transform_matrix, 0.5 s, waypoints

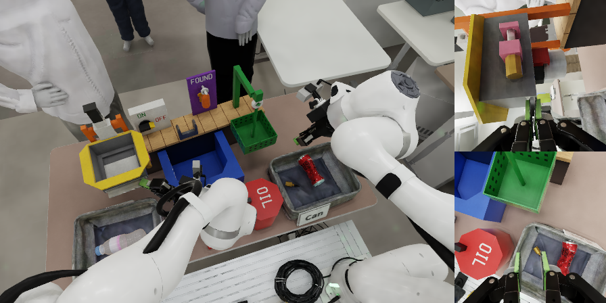R 421 -302 291, 32 27 -91, 45 -89 -11, 28. L 439 189 236, 60 80 0, 0 0 -100, 6. Camera 53 45 988, 48 -15 -86, -29 -96 0
right matrix: 0.833 0.452 0.319 0.421 0.376 -0.885 0.274 -0.302 0.406 -0.108 -0.907 0.291; gripper: 0.028
left matrix: 0.801 0.000 0.598 0.439 -0.598 0.005 0.801 0.189 -0.003 -1.000 0.004 0.236; gripper: 0.006

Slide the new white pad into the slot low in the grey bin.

right matrix: 0.833 0.452 0.318 0.421 0.376 -0.885 0.274 -0.302 0.406 -0.109 -0.907 0.291
left matrix: 0.801 0.000 0.598 0.440 -0.598 0.005 0.801 0.188 -0.003 -1.000 0.004 0.236; gripper: 0.024
